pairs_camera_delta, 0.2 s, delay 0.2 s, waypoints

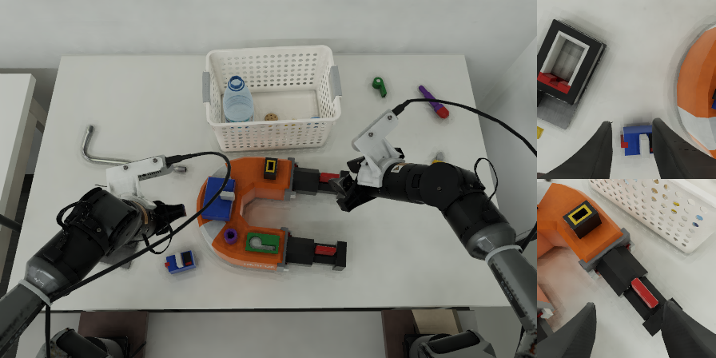R 136 -4 754, -46 -8 88, 73 -60 33, 43. L -205 76 743, -3 13 99, 97 -24 6, 27. Camera 856, 1 -39 -92

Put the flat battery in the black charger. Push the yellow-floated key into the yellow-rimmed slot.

R: position x=+123 y=-4 z=+48 rotation rx=-0.1 ry=+13.8 rz=+30.4 grip=+1 | L: position x=+33 y=+64 z=+33 rotation rx=-10.0 ry=-1.2 rz=-1.7 grip=+2
